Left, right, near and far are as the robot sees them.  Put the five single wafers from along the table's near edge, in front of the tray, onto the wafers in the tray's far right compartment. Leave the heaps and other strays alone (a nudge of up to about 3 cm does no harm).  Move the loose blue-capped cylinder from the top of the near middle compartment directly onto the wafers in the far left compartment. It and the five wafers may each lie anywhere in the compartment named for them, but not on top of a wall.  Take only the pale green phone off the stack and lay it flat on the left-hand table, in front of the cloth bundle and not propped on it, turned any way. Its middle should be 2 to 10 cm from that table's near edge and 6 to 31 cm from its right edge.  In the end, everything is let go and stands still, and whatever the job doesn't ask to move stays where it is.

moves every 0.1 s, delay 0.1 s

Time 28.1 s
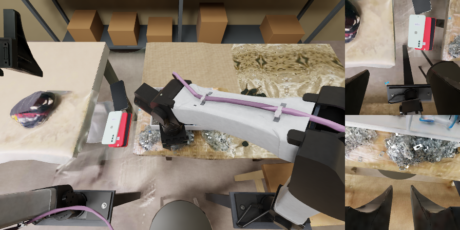C564 R502633282500600503599499516025 L416566309501588548600500498087

R502512496
R502512496500501497500
R502512496
R502510497
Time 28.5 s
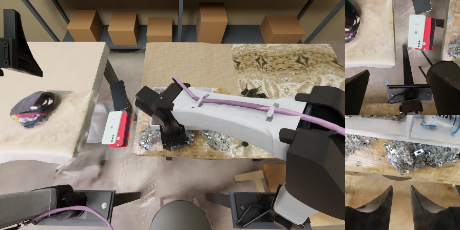C564 R502636282501600503599499516025 L416566309501588548600500498087

R502506497
R501504497
R501503497
R501503497
R501503497
R501503497
R501502498
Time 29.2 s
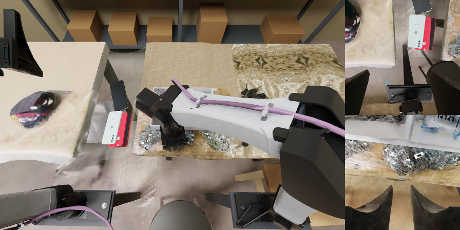C564 R502637282501600502599498516025 L416566309501588548600500498087

R501502499
hold
hold
hold
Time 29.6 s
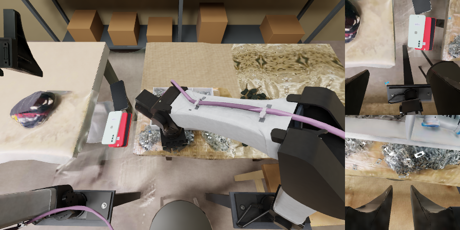C564 R502638281502600503599497515025 L416566309501588548600500498087

hold
R501503500
R501506499
R501506499
R502507498
